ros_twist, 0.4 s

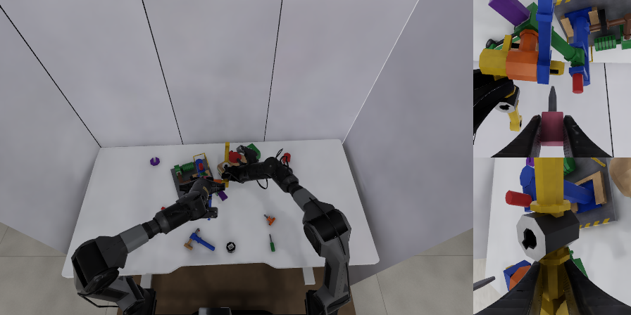R 396 22 204, 22 74 -63, 20 -67 -71, 16. L 346 90 261, 75 -3 -66, 0 100 -5, 17. Camera -105 -28 1071, 56 1 -83, 2 -100 -1

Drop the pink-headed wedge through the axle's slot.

right_twist: {linear: {x: 0.000, y: 0.000, z: 0.000}, angular: {x: 0.00, y: 0.00, z: 0.00}}
right_gripper: {position: 0.000}
left_twist: {linear: {x: -0.009, y: -0.005, z: -0.011}, angular: {x: 0.07, y: 0.02, z: -0.07}}
left_gripper: {position: 0.000}
